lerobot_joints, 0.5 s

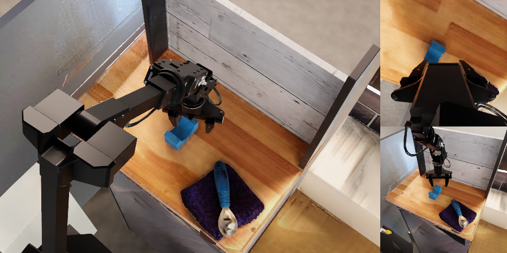R joints 7 20 21 1 46 -22, 322 41 74, 3 0 -100, 48 -88 1, 49. Camera 41 -198 904, 30 26 -92, 66 -75 0
{"j1.pos": 7.3, "j2.pos": 20.1, "j3.pos": 21.2, "j4.pos": 0.6, "j5.pos": 45.9, "j6.pos": -21.6, "grip.pos": 87}

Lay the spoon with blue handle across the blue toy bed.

{"j1.pos": -9.0, "j2.pos": 19.1, "j3.pos": 29.3, "j4.pos": 1.3, "j5.pos": 40.1, "j6.pos": -59.5, "grip.pos": 88}
